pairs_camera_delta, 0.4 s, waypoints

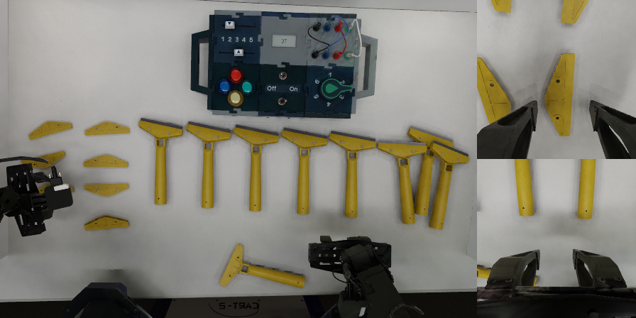R 211 175 777, 0 -7 100, 100 2 0, 44. L -449 80 859, 1 -8 100, 14 99 8, 50. Camera 875, -1 8 -100

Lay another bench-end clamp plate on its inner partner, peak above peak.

R: position x=+0 y=+0 z=+0 rotation rx=+0.1 ry=+0.0 rz=+0.0 grip=+1 | L: position x=-4 y=-6 z=+21 rotation rx=+0.5 ry=-0.2 rz=-1.1 grip=+1
